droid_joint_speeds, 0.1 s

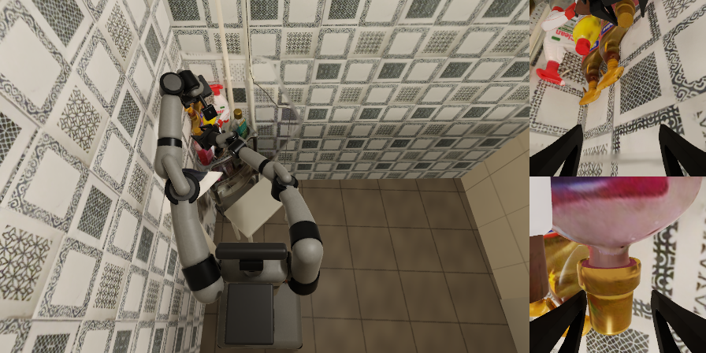R joints -68 -14 -66 -43 -114 -2 11, 588 271 241, 51 82 -25, -85 52 0, 51. L joints -115 19 -76 -23 -7 -54 -83, 552 228 490, 40 30 -86, -63 78 -2, 59. Camera -158 -35 1229, 47 0 -88, 0 -100 0

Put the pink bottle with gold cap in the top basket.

[-0.15, 0.54, -0.23, -0.80, 0.36, -0.03, -0.25, 0.42, 0.00, 0.00, 0.00, 0.00, 0.00, 0.00, 0.00, 0.33]
